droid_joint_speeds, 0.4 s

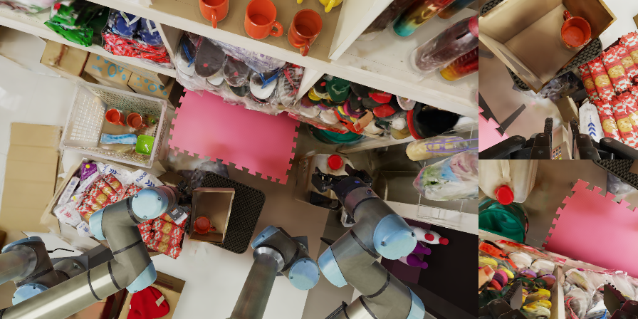R joints 45 -127 111 -95 -70 -41, 373 -531 427, 48 2 -88, -1 100 2, 88. L joints 19 -76 88 -103 -90 -107, 322 -35 240, 0 -1 -100, -60 80 0, 20. Camera 373 -228 1202, 6 -5 -100, -8 -100 4

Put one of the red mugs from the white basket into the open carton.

[0.00, 0.00, 0.00, 0.00, 0.00, 0.00, 0.00, 0.42, 0.06, -0.25, 0.19, -0.02, 1.61, 0.75]
